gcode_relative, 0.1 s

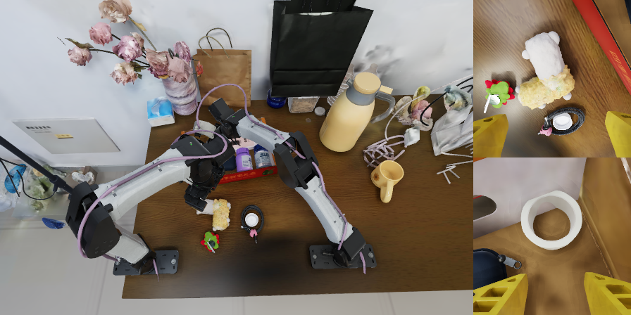R 428 119 35, 12 56 -82, 98 -19 1, 45. L 179 104 154, 2 -1 -100, 88 -47 3, 79. Camera -133 6 919, 49 1 -87, -3 -100 -2

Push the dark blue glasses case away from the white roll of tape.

T1 G91 G1 X0.0 Y0.0 Z0.0 A0.0 B0.0 C0.0 S39.1
T2 G91 G1 X-0.5 Y-0.3 Z-3.4 A-0.2 B-0.1 C0.2 S80.0
